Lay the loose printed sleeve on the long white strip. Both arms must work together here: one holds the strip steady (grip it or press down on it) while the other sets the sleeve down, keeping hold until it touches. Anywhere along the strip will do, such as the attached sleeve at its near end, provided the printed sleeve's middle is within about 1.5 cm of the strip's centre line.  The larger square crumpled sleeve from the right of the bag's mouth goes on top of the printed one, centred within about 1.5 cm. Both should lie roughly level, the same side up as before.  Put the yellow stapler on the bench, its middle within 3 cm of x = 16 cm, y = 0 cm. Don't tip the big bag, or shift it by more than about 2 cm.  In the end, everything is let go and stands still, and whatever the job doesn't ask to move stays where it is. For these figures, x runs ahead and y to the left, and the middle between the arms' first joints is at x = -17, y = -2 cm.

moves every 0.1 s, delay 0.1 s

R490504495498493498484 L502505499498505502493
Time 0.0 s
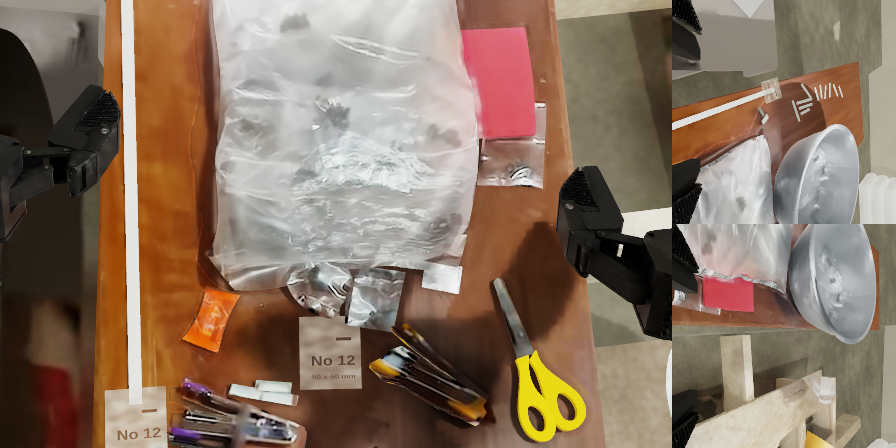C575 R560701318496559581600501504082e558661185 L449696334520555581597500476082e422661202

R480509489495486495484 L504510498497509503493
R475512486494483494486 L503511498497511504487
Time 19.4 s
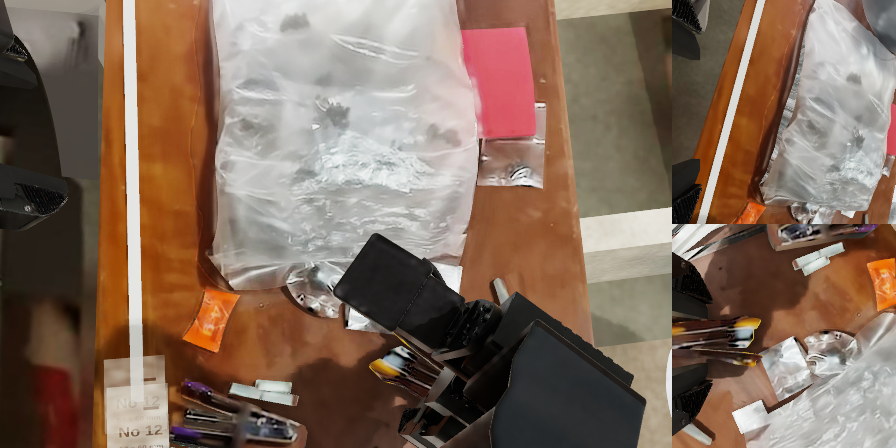C575 R523733280483598511555500583036e571658212 L450713325549586516532500405083e388637239

R500500500500500500491
R500499500500500500491e495502496
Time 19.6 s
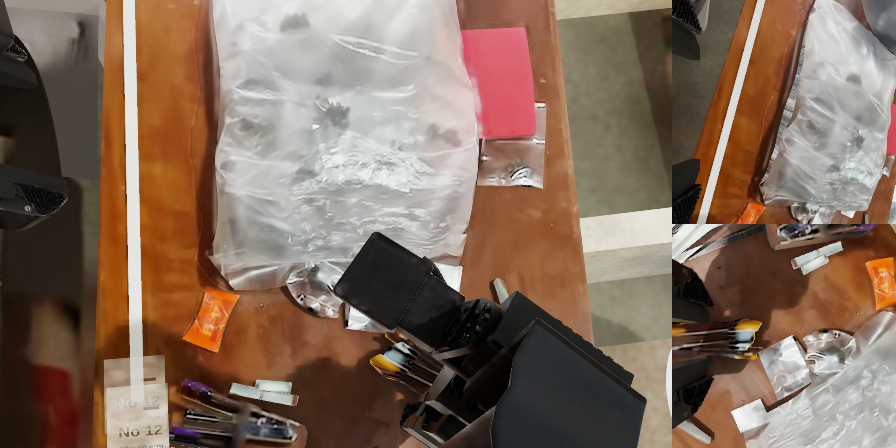C575 R523732280483598511555500583032e571658211 L450713325549586516532500405083e388637239

R500497500500500500491e495502496
R497492500
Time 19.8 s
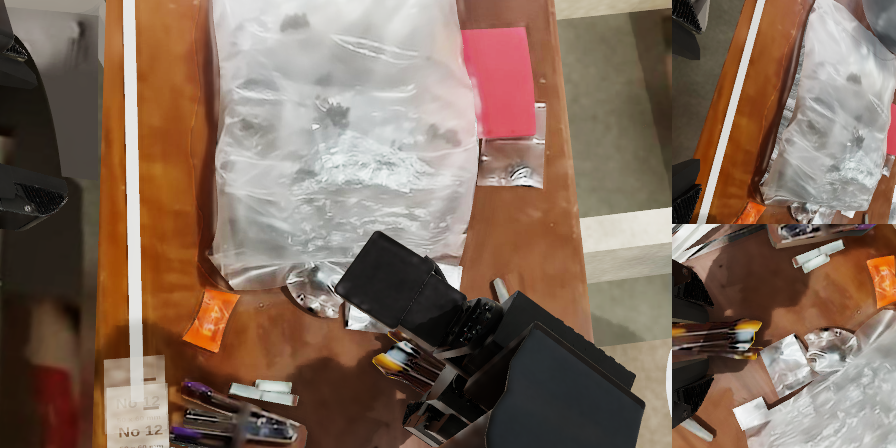C575 R524732280484598511556500583032e570659211 L450713325549586516532500405083e388637239

R498486502
R496480504
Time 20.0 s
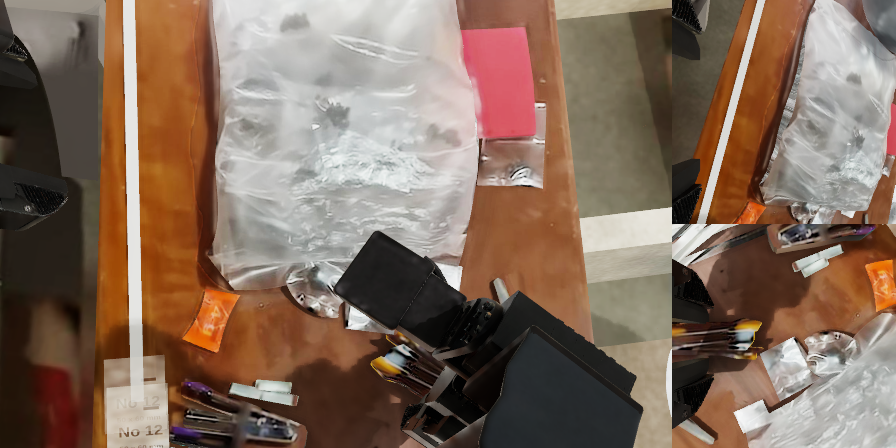C575 R523731280483598510556501583032e570659211 L450713325549586516532500405083e388637239

R495477506e500498511
R495485505e498499506
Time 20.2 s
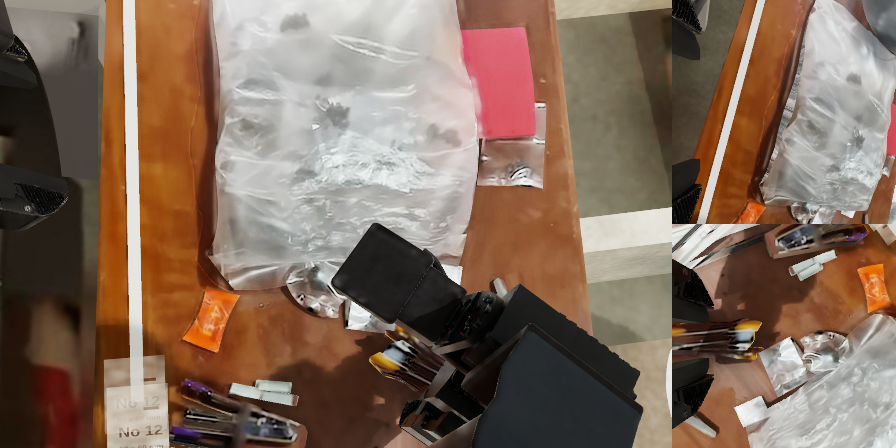C575 R523727280484598511556500583032e571658213 L450713325549586516532500405083e388637239

R496495502
hold
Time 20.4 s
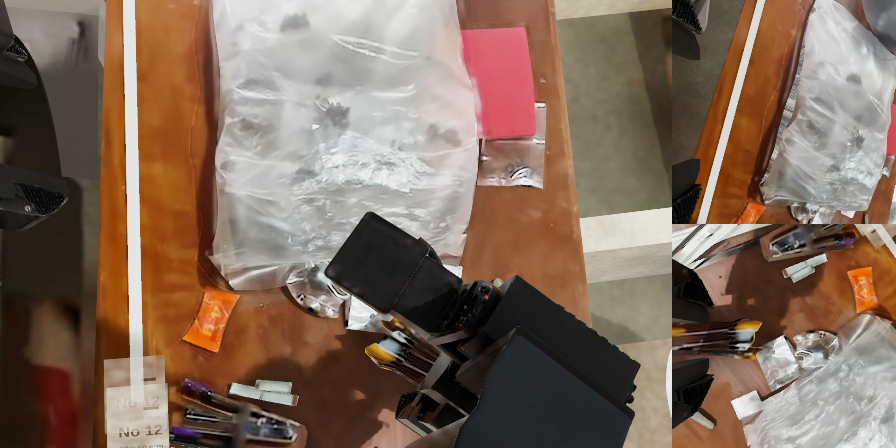C575 R522724281483598511556500583032e570658214 L450713325549586516532500405083e388637239

hold
hold
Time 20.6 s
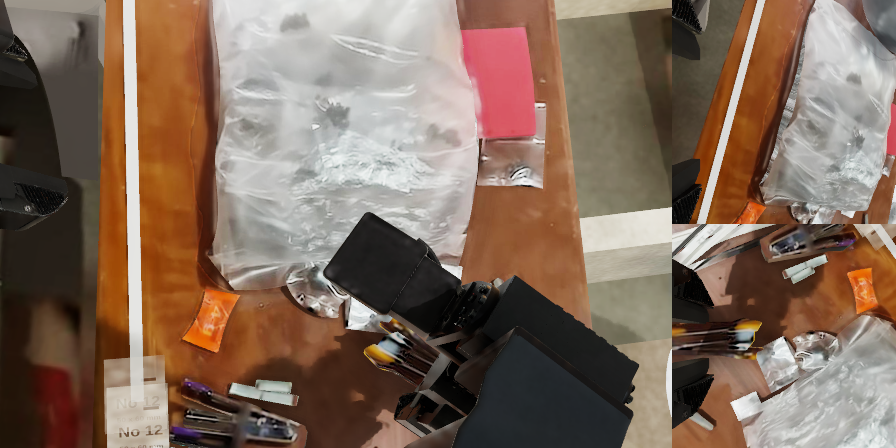C575 R522724281483598511556500583032e570658215 L450713325549586516532500405083e388637239

hold
R487499503500498500490
R475500506500496500490
R466499508500495500490
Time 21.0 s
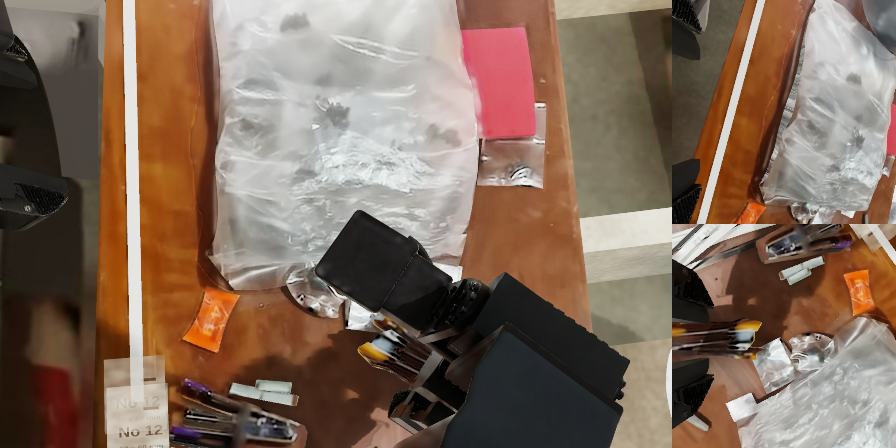C575 R519724281483598511554500584032e568658216 L450713325549586516532500405083e388637239

R466500509500495500490e471503511
R465501509500495500490e468503508
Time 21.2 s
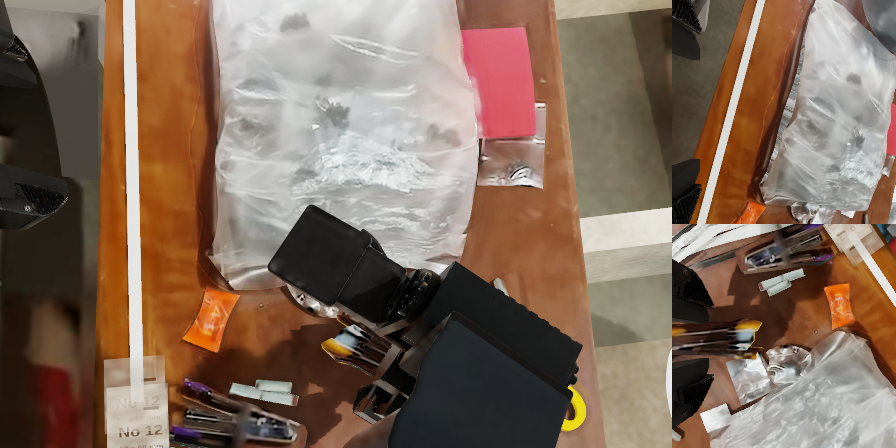C575 R512724283483598510551500586032e564658219 L450713325549586516532500405083e388637239

R465504507500495500490
R471509507500495500490
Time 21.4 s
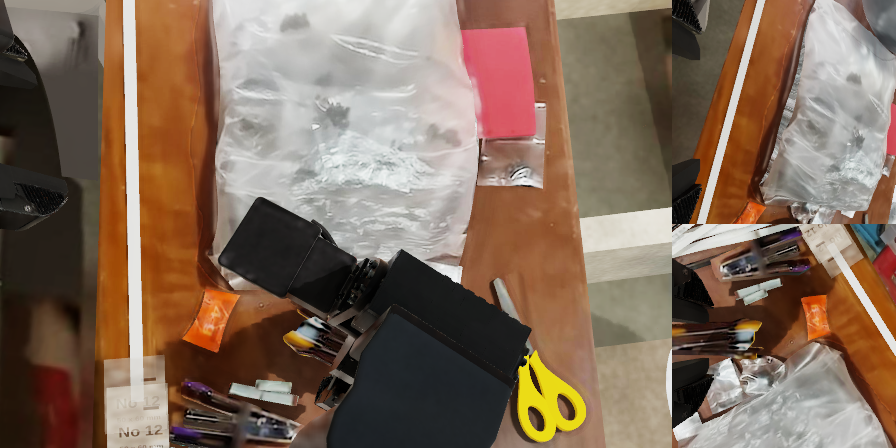C575 R505724284482598510548500587032e557659221 L450713325549586516532500405083e388637239

R474514507500495500490
R486517504
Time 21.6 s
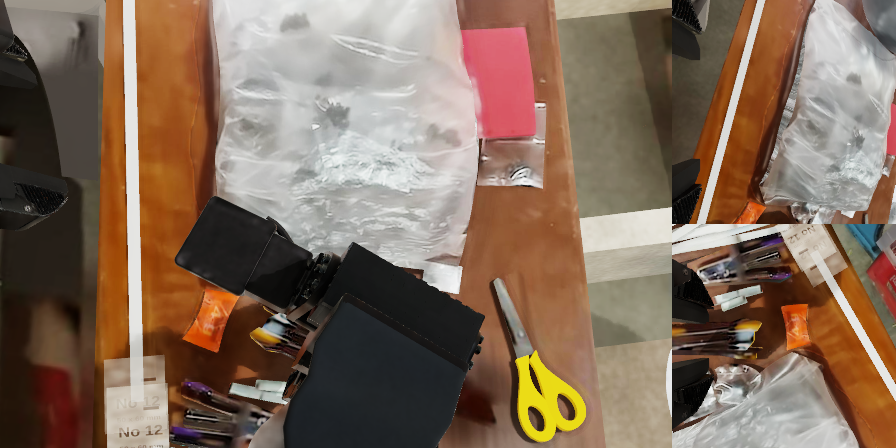C575 R498726286482598509545500589032e552659222 L450713325549586516532500405083e388637239

R495516500
R500512499
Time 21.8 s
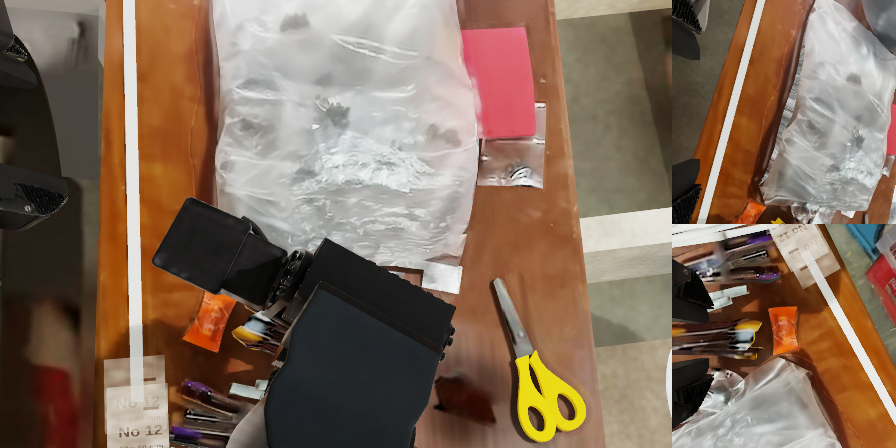C575 R496729287482598509544500590032e549659221 L450713325549586516532500405083e388637239

R499508499
R499503500500500500514
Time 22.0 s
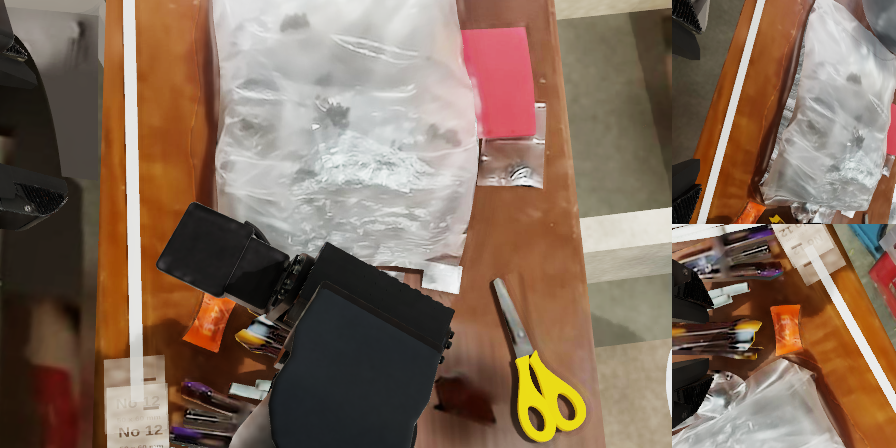C575 R496731287482598509544500590032e549659221 L450713325549586516532500405083e388637239

R500501499500500500510
R499498499500500500508
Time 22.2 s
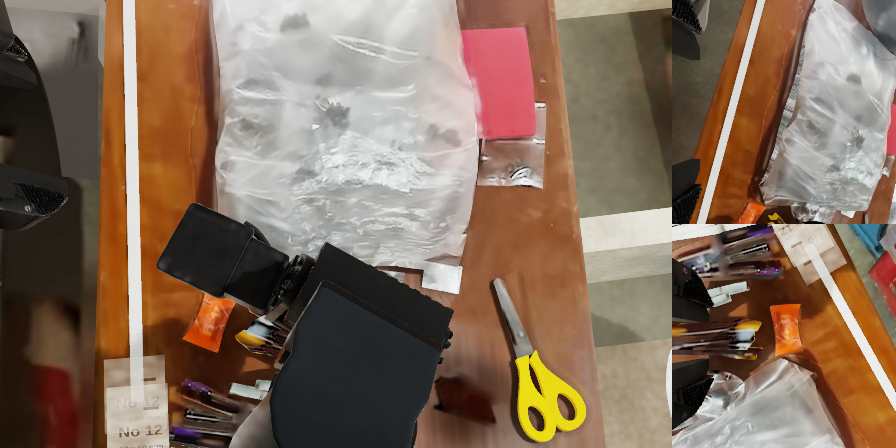C575 R496732287482598509544500590036e548659220 L450713325549586516532500405083e388637239

R499497499
R500491499
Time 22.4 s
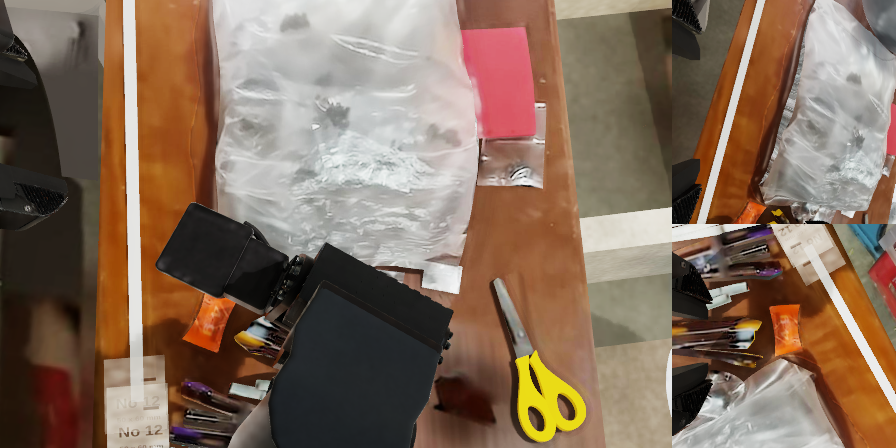C575 R496731286482598509544500590041e548659220 L450713325549586516532500405083e388637239

R500485501
R504481500
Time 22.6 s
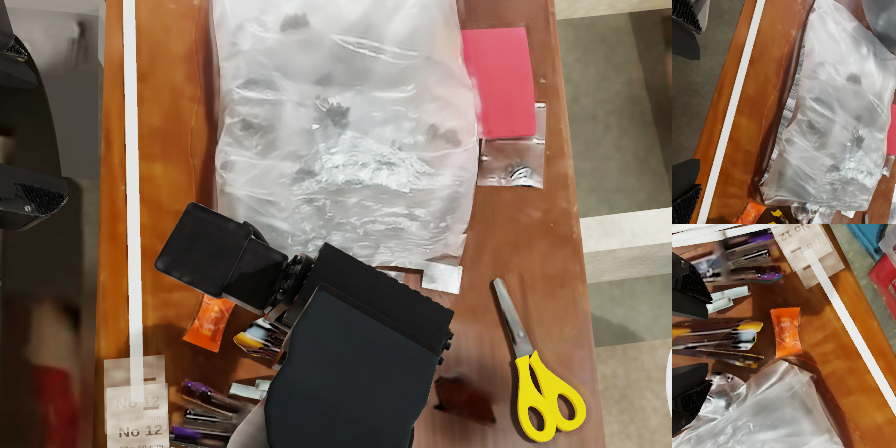C575 R496729286482598508544500590041e549659221 L450713325549586516532500405083e388637239

R508480497
R506488498
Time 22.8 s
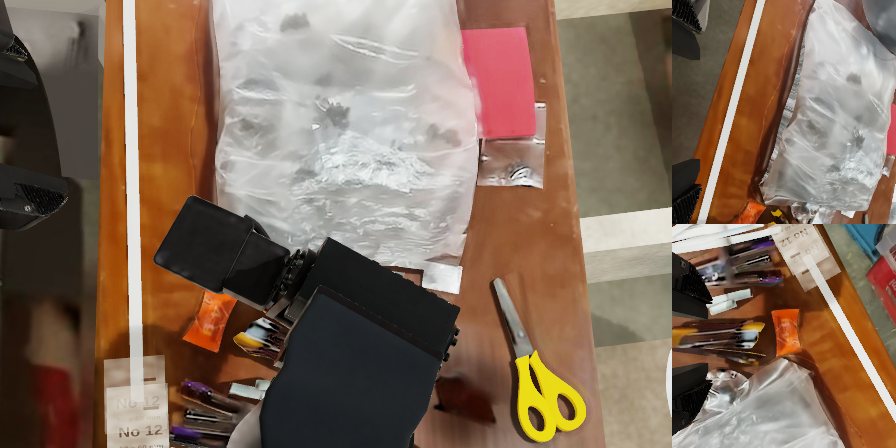C575 R497726286482598508544500590041e551659223 L450713325549586516532500405083e388637239

R500495500e500501498
Re497502496
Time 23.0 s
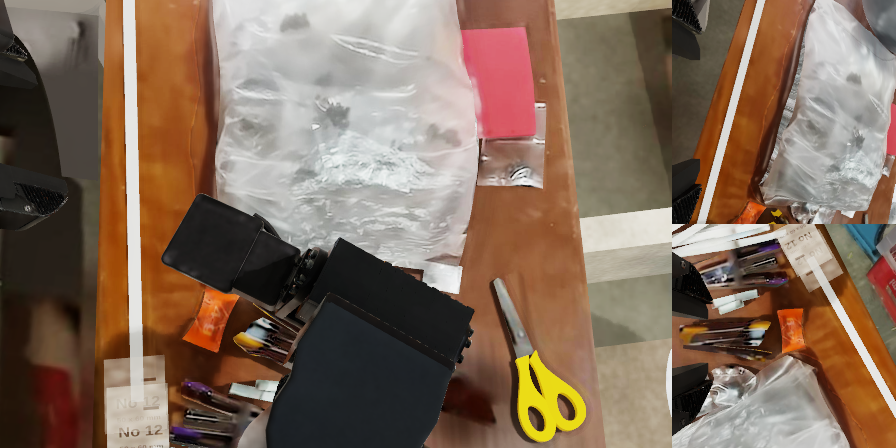C575 R498723286482598509544500590041e553658223 L450713325549586516532500405083e388637239

R499502498
hold
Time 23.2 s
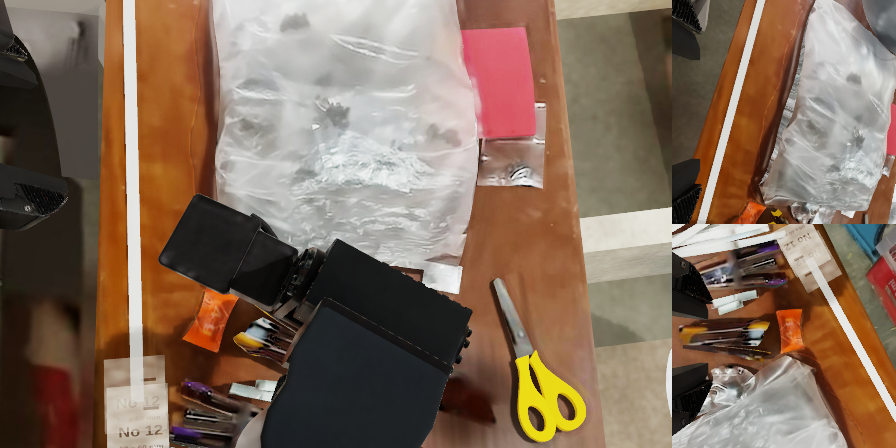C575 R498723286482598509544500590041e552658223 L450713325549586516532500405083e388637239

hold
hold
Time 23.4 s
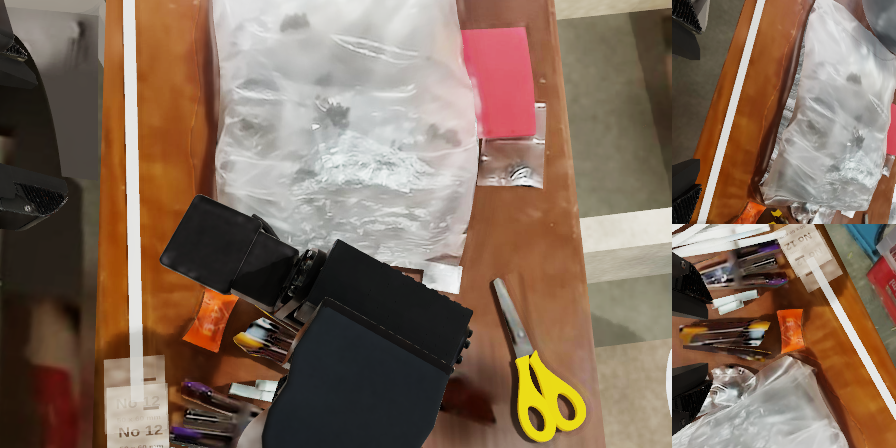C575 R498723286482598509544500590041e552659223 L450713325549586516532500405083e388637239

hold
R509502506501493502515
R519504513503487503515
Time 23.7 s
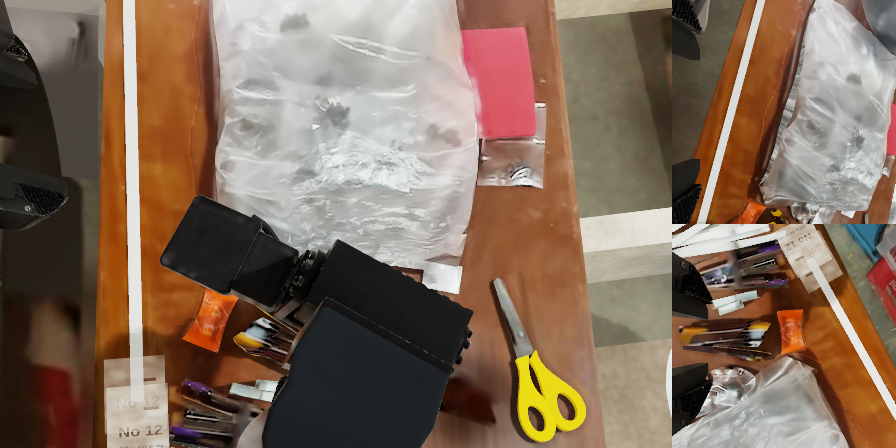C575 R498724286481598508542500591042e554659222 L450713325549586516532500405083e388637239

R526504516504487503512
R520502513503488503505
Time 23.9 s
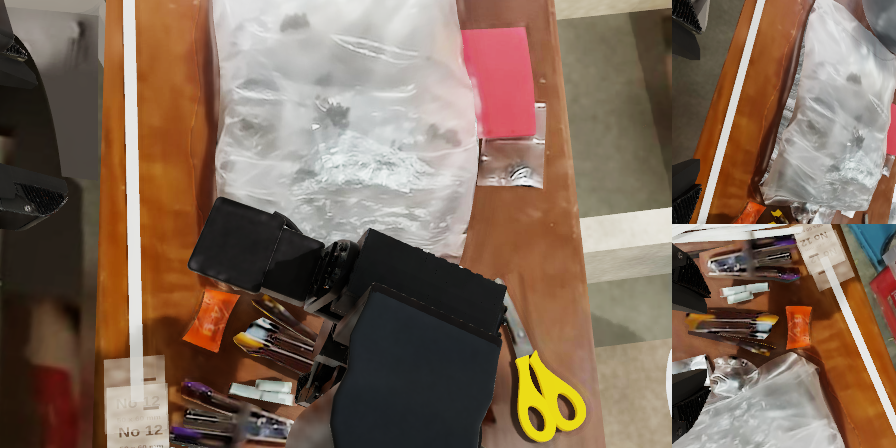C575 R502725288478597508533499595053e559659221 L450713325549586516532500405083e388637239

R516502511502490502500
R510501507501495501500
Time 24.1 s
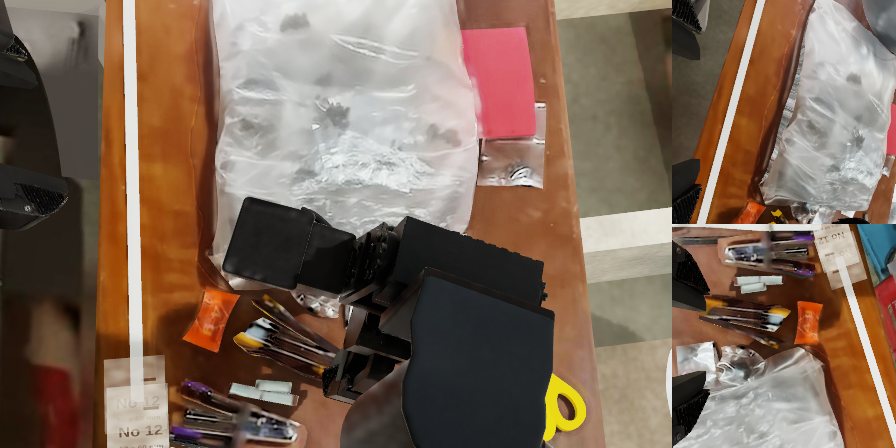C575 R505725291475597508524498597055e563658220 L450713325549586516532500405083e388637239

R508501506501496501500
R508500506502495501500e515495504
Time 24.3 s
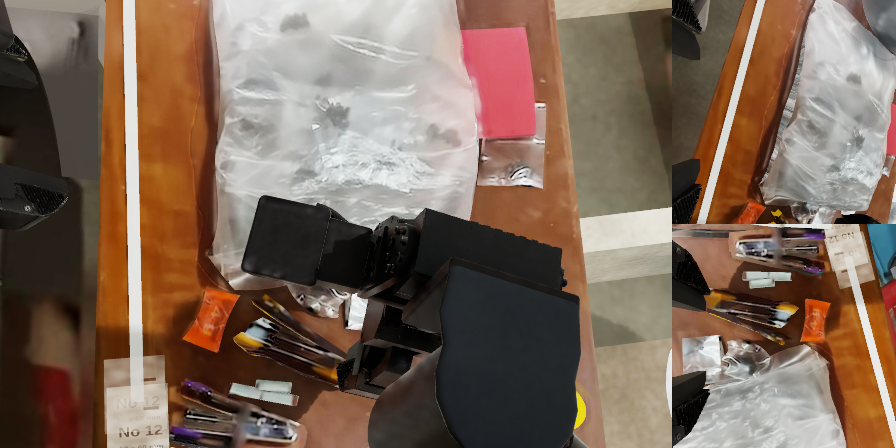C575 R507726292474596507521498598055e566658220 L450713325549586516532500405083e388637239

R511501507502496501500e516494504
R508500506502496501500
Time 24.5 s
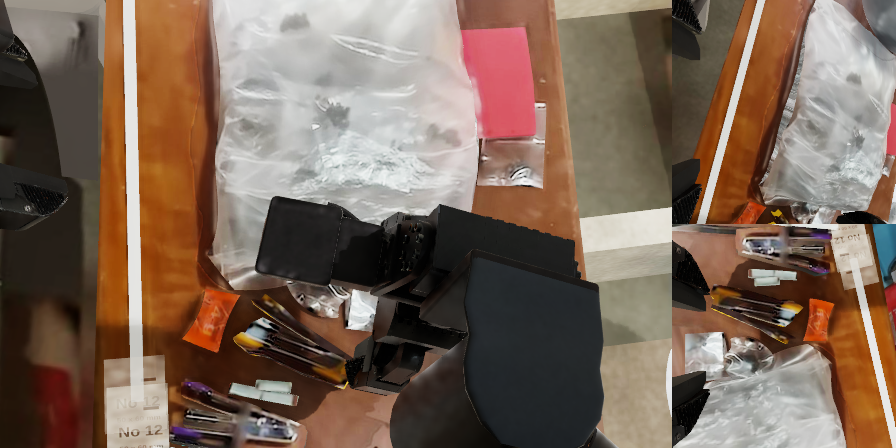C575 R509726293473596507518497598055e568657221 L450713325549585516532500405083e388637239

R506500505501496501500
R508500506501496500500
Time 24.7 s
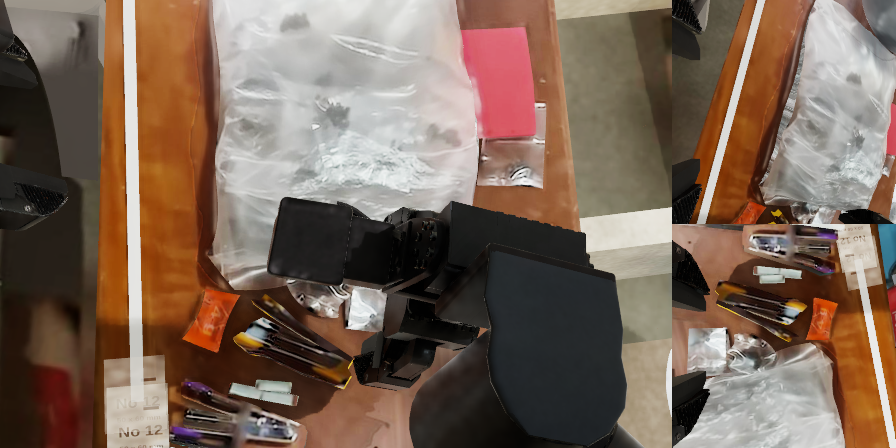C575 R510726293472596507515497599055e570656221 L450713325549585516532500405083e388637239

R508500506501496500500
R505500504
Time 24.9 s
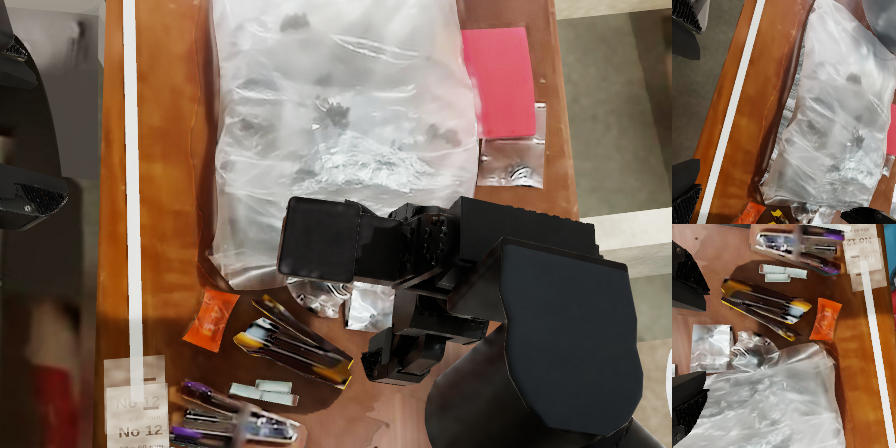C575 R511726294471596507512496599055e572656221 L450713325549586516532500405083e388637239

R503500503
R501499502
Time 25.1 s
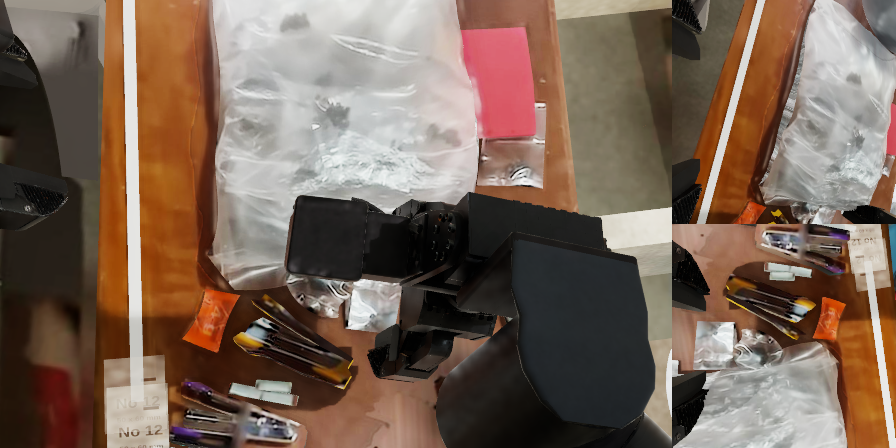C575 R512727295471595507511496599055e572655221 L450713325549585516532500405083e388637239

R501499502
hold
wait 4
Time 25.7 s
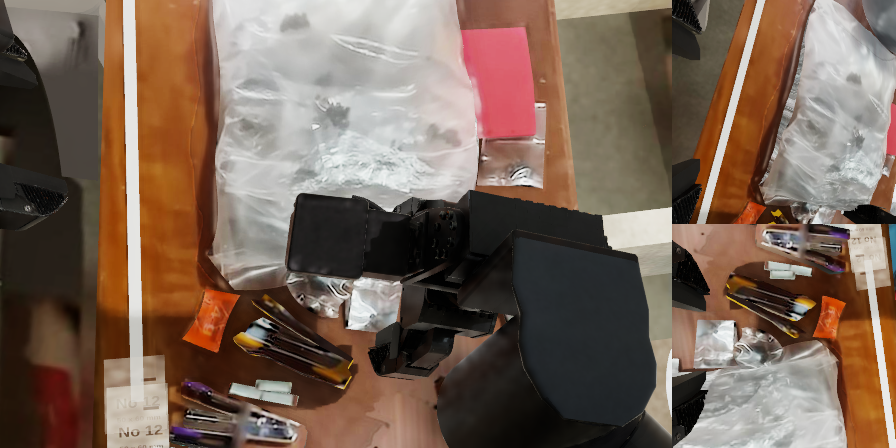C575 R512726295471595507511496599055e572655222 L450713325549585516532500405083e388637239

hold
R498506501500502500500
R496512501500504500500
R495513499500503500500
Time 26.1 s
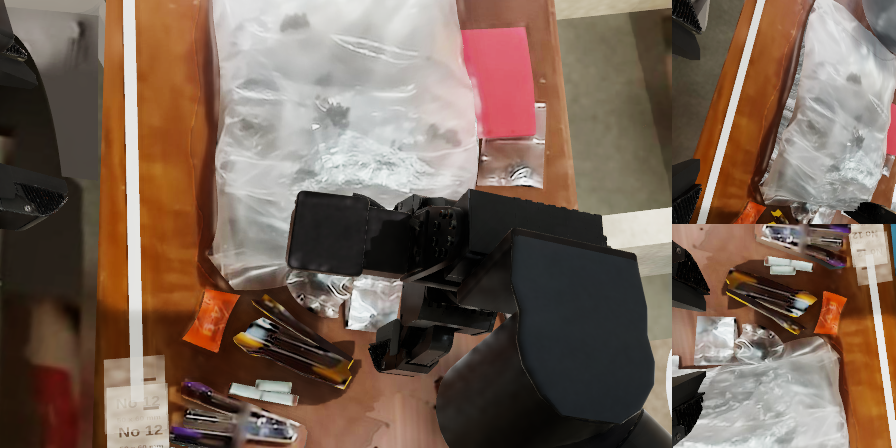C575 R512728296471595508512495599055e572655221 L450713325549585516532500405083e388637239

R498512497
R499510497
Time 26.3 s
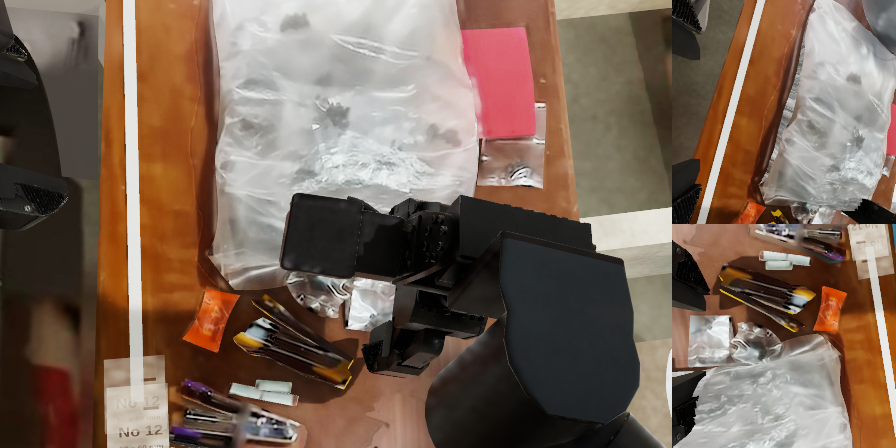C575 R511730296472595509514495599055e570656221 L450713325549585516532500405083e388637239

R499509497
R499508498
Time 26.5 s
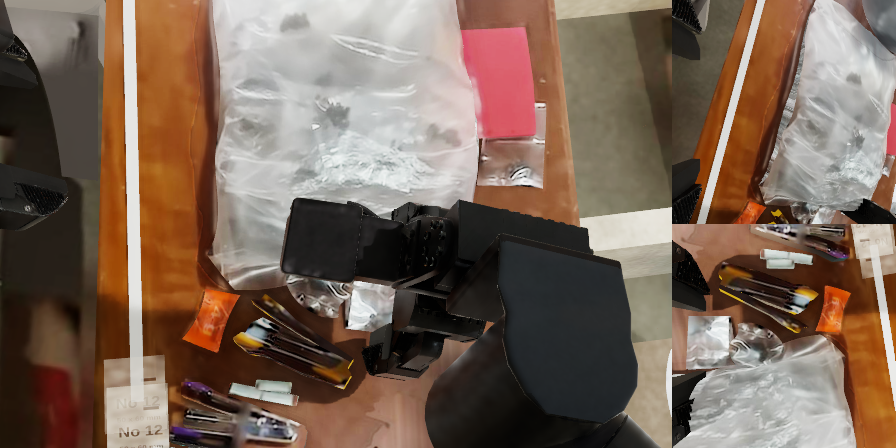C575 R511732296472595509514495599055e570656221 L450713325549585516532500405083e388637239

R499507499
R499505499e503498503
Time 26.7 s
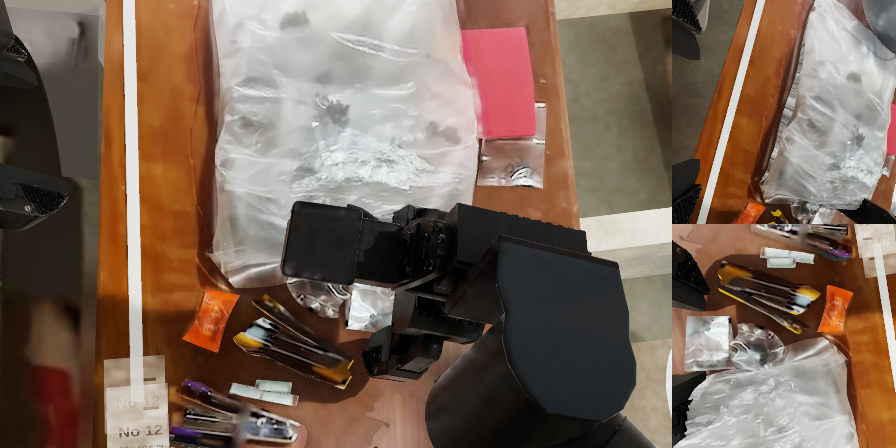C575 R511733296472595509514495599055e570656221 L450713325549585516532500405083e388637239

R499504498e504498504
R501502500500500500480
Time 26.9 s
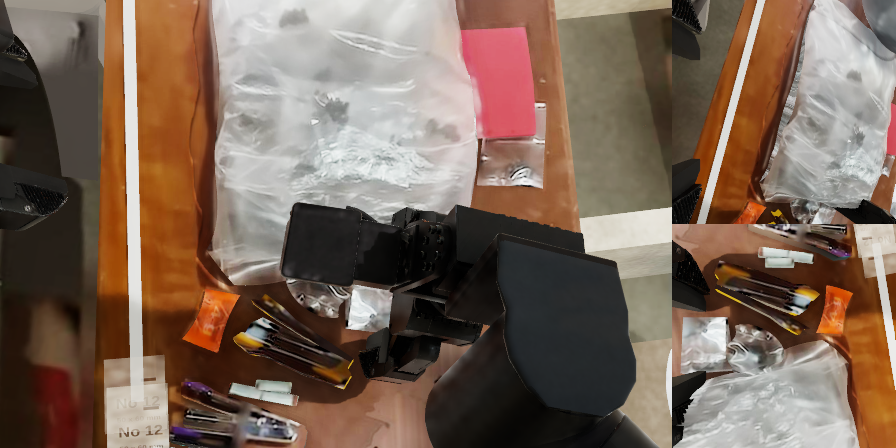C575 R511734296471595509514495599055e570656221 L450713325549585516532500405083e388637239

R500501500500500500480
R500500499500500500484
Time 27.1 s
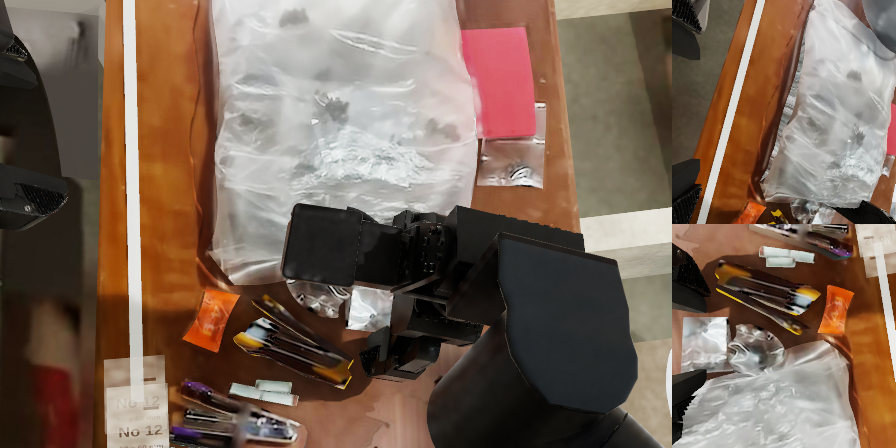C575 R511734296471595509514495599048e570656221 L450713325549585516532500405083e388637239

R501501499500500499492
R501500498499500499492
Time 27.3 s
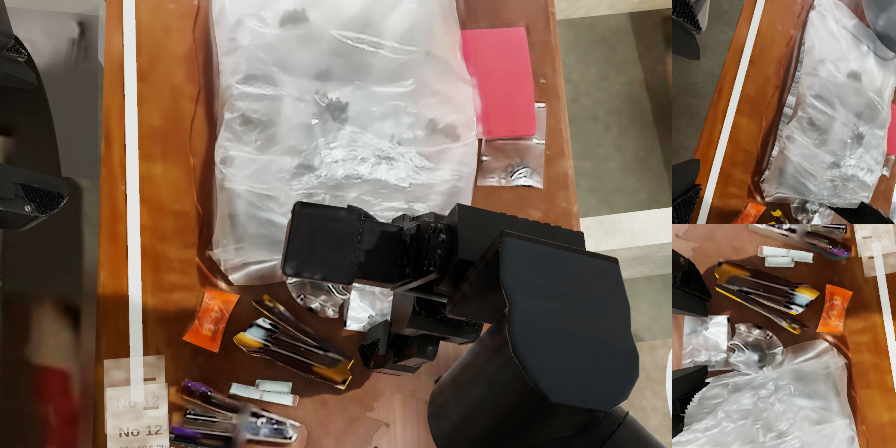C575 R511734296471595509514495599045e570656222 L450713325549585516532500405083e388637239

R501498498499500500492
R500492498
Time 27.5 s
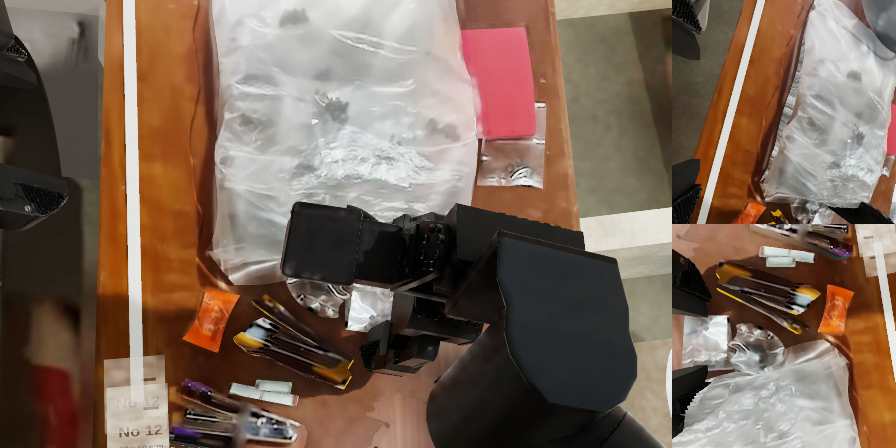C575 R511734296471595508514495599045e571656222 L450713325549585516532500405083e388637239

R499486498
R497480498
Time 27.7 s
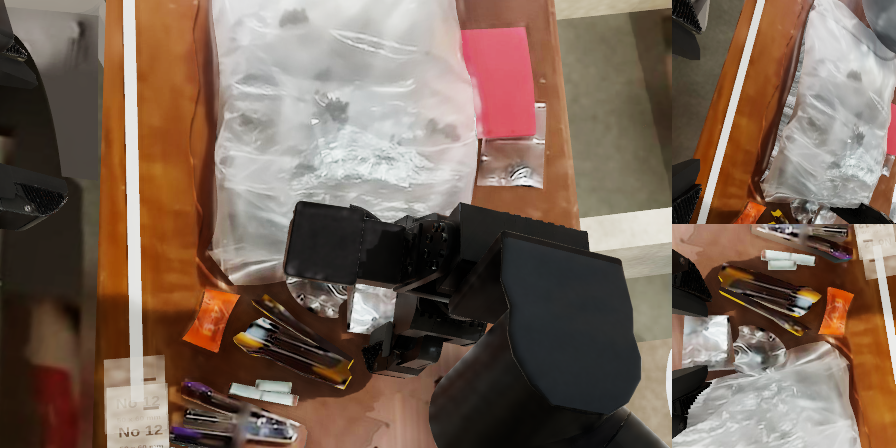C575 R511732295471595508514496599045e571655222 L450713325549585516532500405083e388637239

R497477496
R497485498
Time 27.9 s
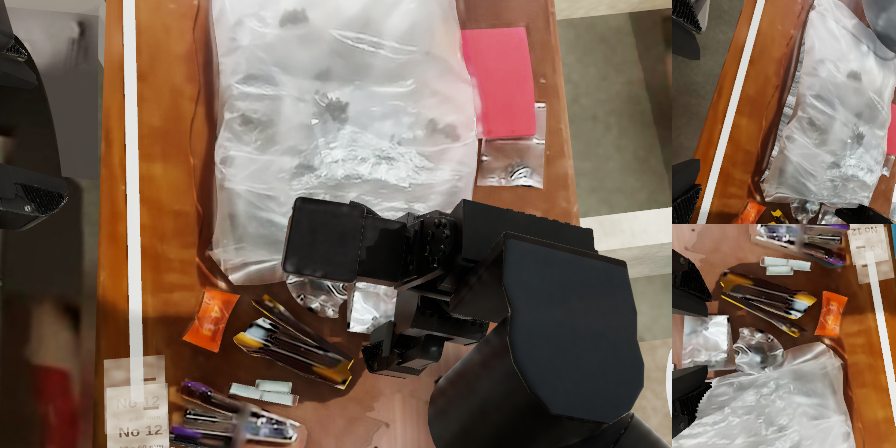C575 R511728295471595508515496599045e572655222 L450713325549585516532500405083e388637239

R497494499
hold
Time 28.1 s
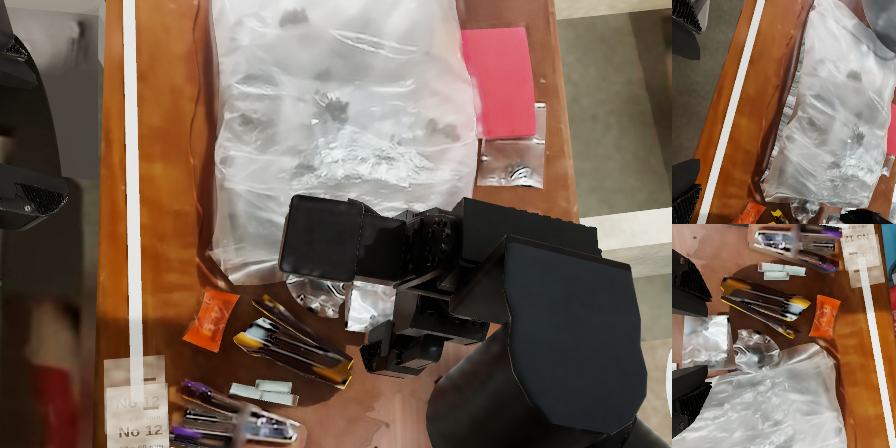C575 R511726294471595508514496599045e573655222 L450713325549585516532500405083e388637239

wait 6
R488496496500498500490
R475493492500496500490
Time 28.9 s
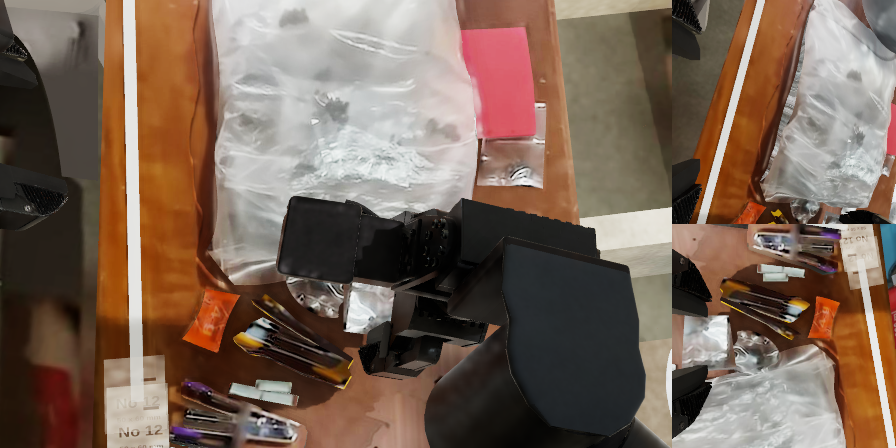C575 R510726294471595508514496599045e572655222 L450713325549585516532500405083e388637239

R464493489500495501490
R464495488500496501490
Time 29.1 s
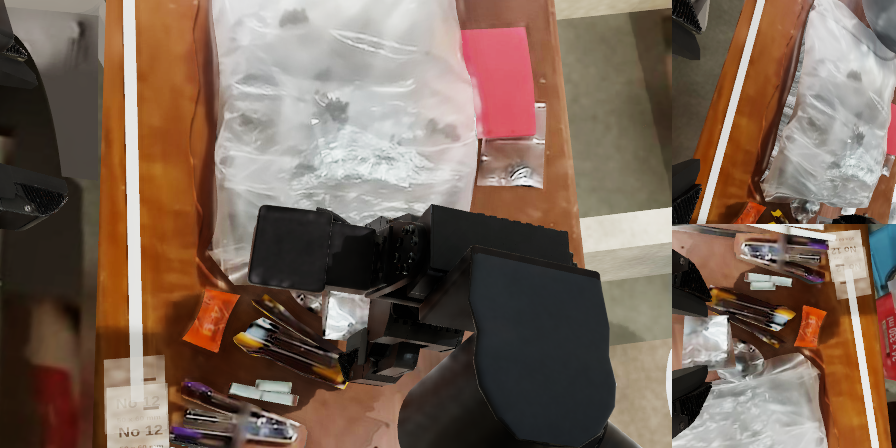C575 R504724292471595507511496599045e570655223 L450713325549585516532500405083e388637239

R470497489500497501490
R470498489500496501490
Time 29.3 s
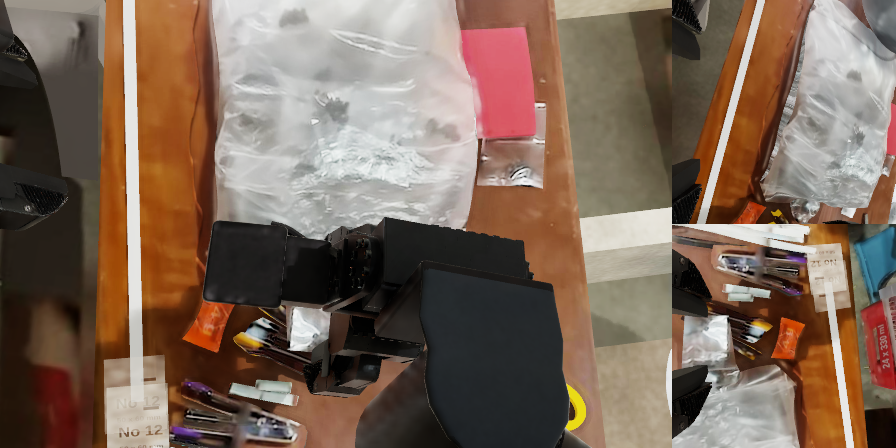C575 R498723290470595507509496600045e567656224 L450713325549585516532500405083e388637239

R468499489500496501490
R470500490500496501490e487499509
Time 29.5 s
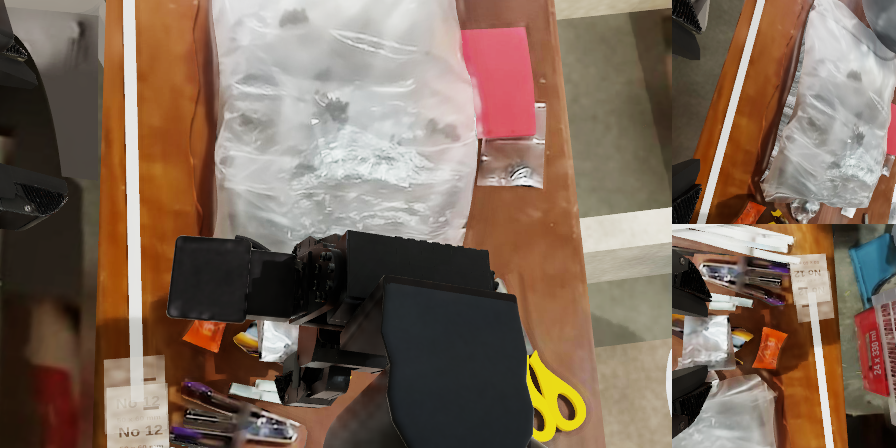C575 R492723287469595506506496600045e564656224 L450713325549585516532500405083e388637239

R471502490500497500490e487498510
R469503490500497500490
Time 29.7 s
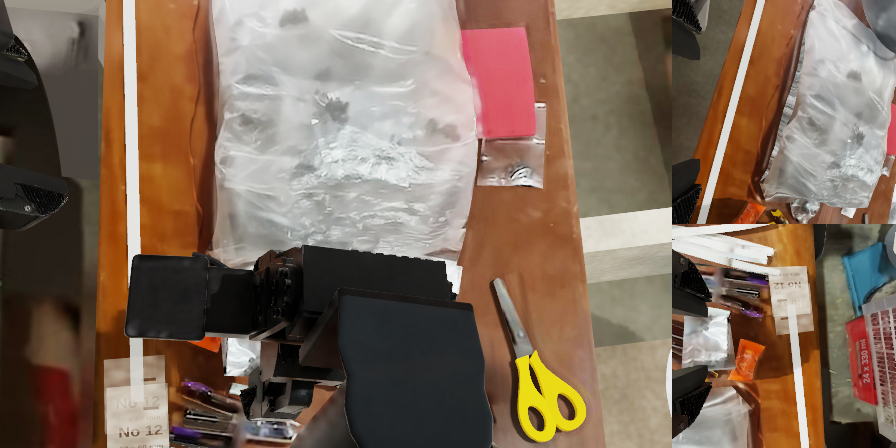C575 R486723285469595505504496600045e561657226 L450713325549585516532500405083e388637239

R469503489500496500490
R472505489500497500490
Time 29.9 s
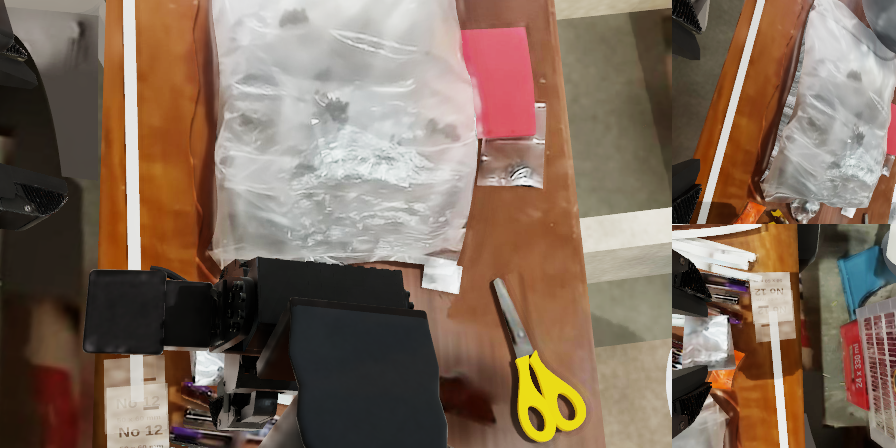C575 R479723283468595504501496600045e557656227 L450713325549585516532500405083e388637239

R469505490500497500490
R471505489500497500490e483498507
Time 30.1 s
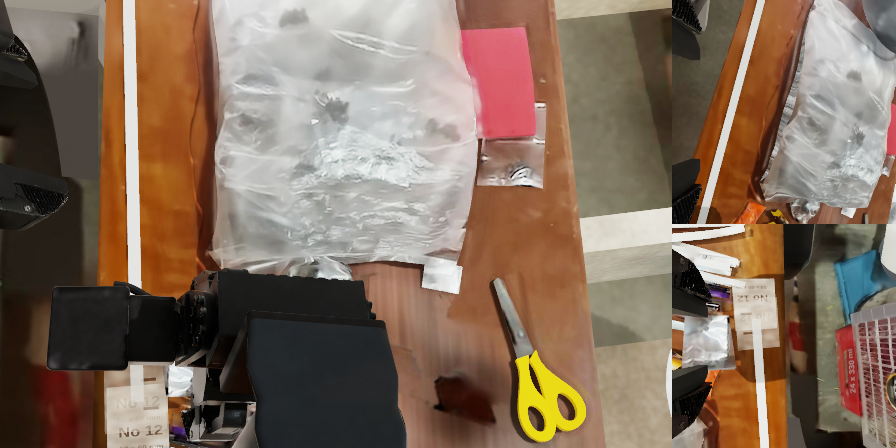C575 R473724281468595504499496600045e553657228 L450713325549585516532500405083e388637239

R476510490500496500490e487497507
R479514493500495500490
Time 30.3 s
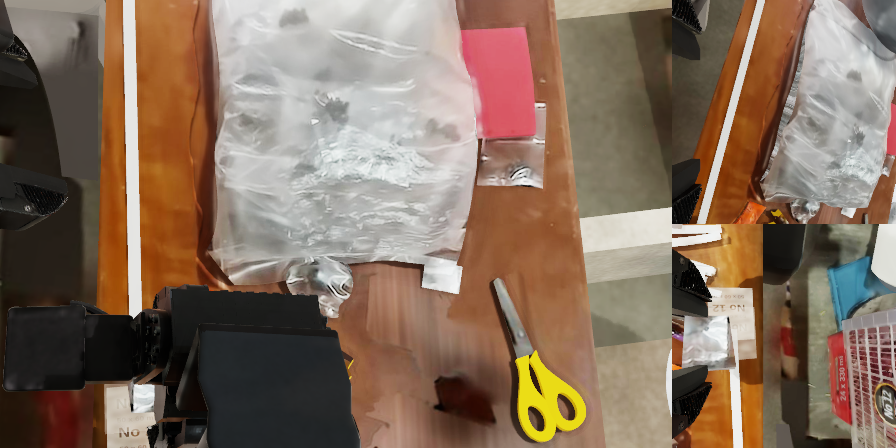C575 R468725278468595503497496600045e549656228 L450713325549585516532500405083e388637239

R485517495500497501490
R494517498
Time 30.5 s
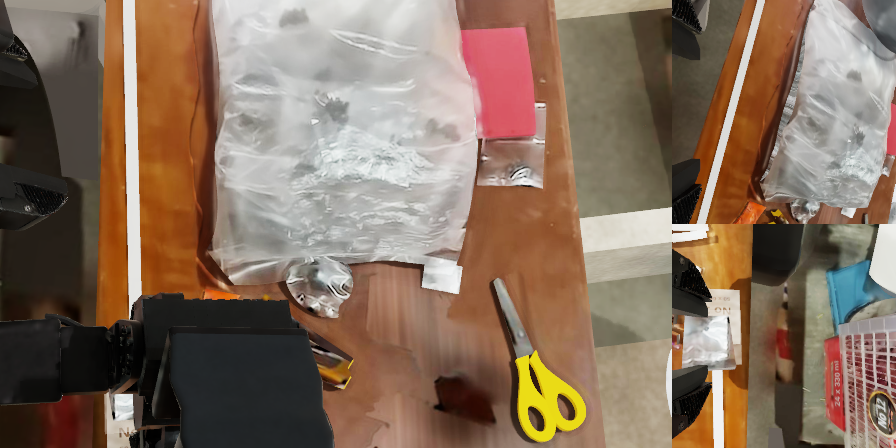C575 R463728278467594503494495600045e547656229 L450713325549585516532500405083e388637239

R500513498
R500507499e501498506
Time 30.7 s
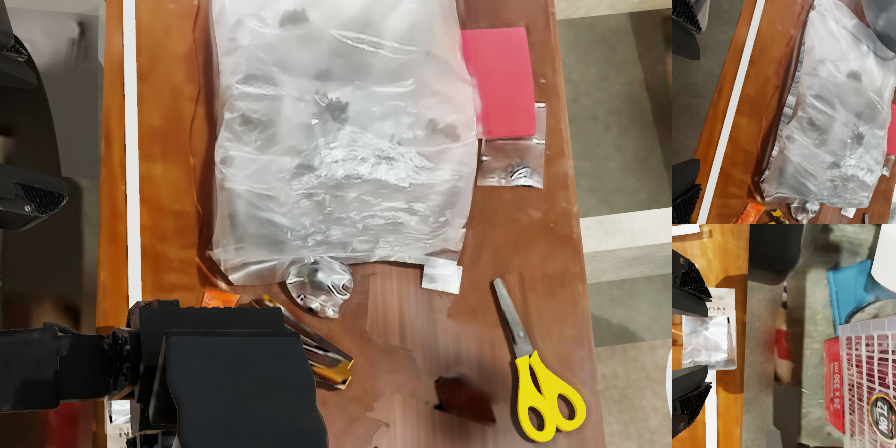C575 R463731277467594503494495600045e546656228 L450713325549585516532500405083e388637239

R499503499499500500514e503496508
R502501502500500499512
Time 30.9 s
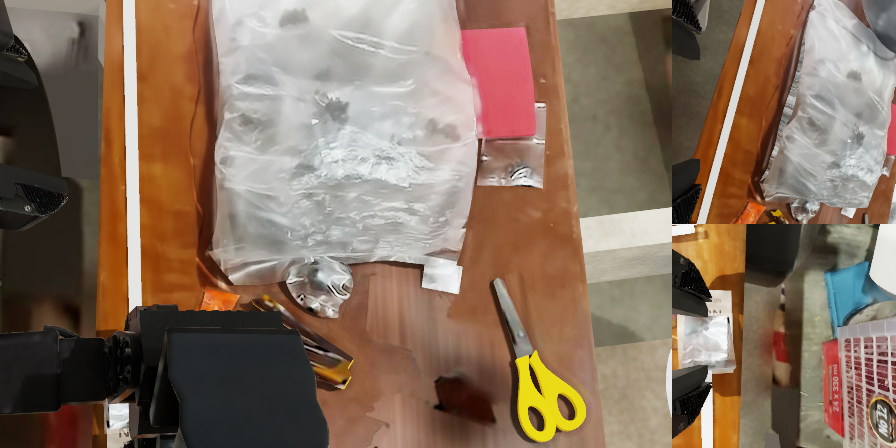C575 R462732277467594502494496600045e546656229 L450713325549585516532500405083e388637239

R501499501500500500510
R500497499
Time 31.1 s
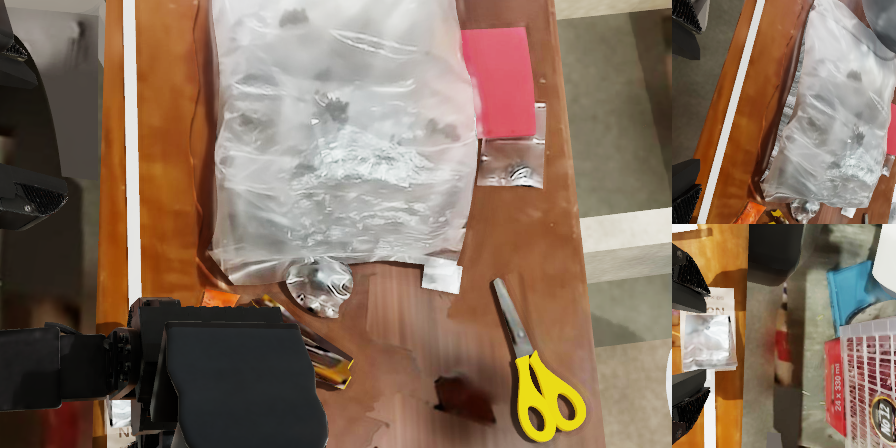C575 R463732277467594502494496600053e547656230 L450713325549585516532500405083e388637239

R500491500
R500485500
